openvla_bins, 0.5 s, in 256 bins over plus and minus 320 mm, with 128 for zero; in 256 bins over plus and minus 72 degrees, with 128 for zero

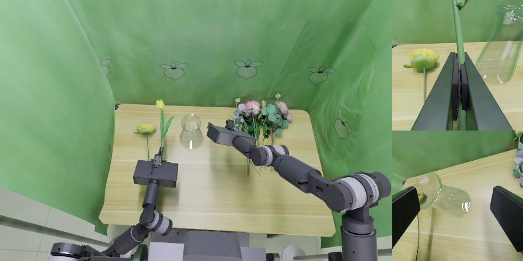R 88 -10 1126, -34 -30 89, 90 18 40, 68. L -142 84 1159, 7 -67 73, 100 9 -2, 0. Camera 1246, 1 -43 -90

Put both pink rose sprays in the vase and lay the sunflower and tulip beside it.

128 128 128 128 128 128 204 120 144 166 100 122 124 0
